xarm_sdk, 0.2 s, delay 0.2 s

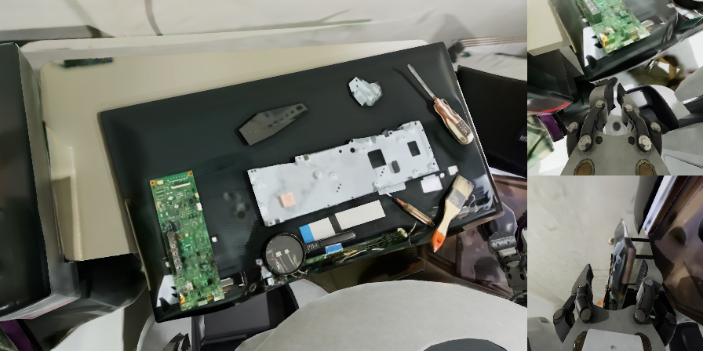R 147 -500 40, 100 5 -1, 0 -7 -100, 81. L 46 181 18, 81 -29 -51, -34 -94 0, 0. Camera 177 179 911, 16 -20 -97, -14 -97 18
right.set_servo_cartesian([146.7, -500.0, 40.3, -90.4, -4.1, -87.0])
right.set_gripper_position(568)
left.set_servo_cartesian([45.8, 181.2, 18.1, 180.0, -59.6, -19.6])
left.set_gripper_position(0)

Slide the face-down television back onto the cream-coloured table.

right.set_servo_cartesian([155.8, -497.5, 28.1, -90.3, -4.1, -86.9])
right.set_gripper_position(566)
left.set_servo_cartesian([47.5, 180.8, 9.0, 180.5, -59.9, -19.9])
